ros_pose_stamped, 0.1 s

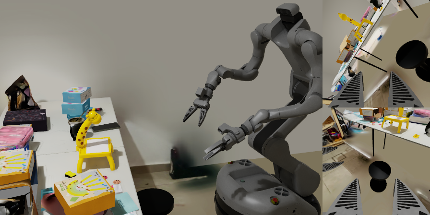R 519 -134 57, 64 39 -66, 53 -85 2, 97. L 566 147 -17, 93 9 -37, -26 -55 -79, 74. Base. Camera 1426 1654 881, -35 -87 -34, -93 37 0
right_pose: {position: {x: 0.5190, y: -0.1340, z: 0.0566}, orientation: {x: -0.874, y: -0.255, z: -0.399, w: 0.105}}
right_gripper: {position: 0.0975}
left_pose: {position: {x: 0.5659, y: 0.1469, z: -0.0166}, orientation: {x: -0.739, y: 0.370, z: -0.478, w: 0.298}}
left_gripper: {position: 0.0744}
base: {forward: 0.0000, left: 0.0000, turn_left: 0.000}

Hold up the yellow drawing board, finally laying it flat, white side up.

right_pose: {position: {x: 0.5445, y: -0.1179, z: 0.1089}, orientation: {x: -0.840, y: -0.308, z: -0.430, w: 0.124}}
right_gripper: {position: 0.0910}
left_pose: {position: {x: 0.5991, y: 0.1283, z: 0.0159}, orientation: {x: -0.647, y: 0.443, z: -0.511, w: 0.353}}
left_gripper: {position: 0.0619}
